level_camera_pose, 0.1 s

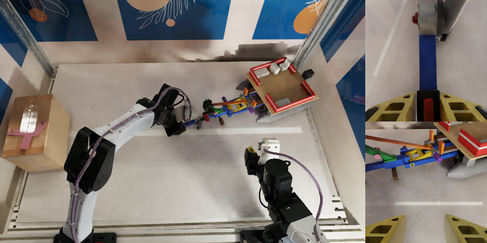R 249 770 314, -2 42 91, 100 1 2, 34. L -4 857 445, 45 87 19, 39 0 -92, 18. Camera 905, 0 88 48, 100 0 0
R562693329498542591600501502034 L499714361545587519539500408018

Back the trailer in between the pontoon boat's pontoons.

R562693329498542591600501502035 L503715363546587518538499408016
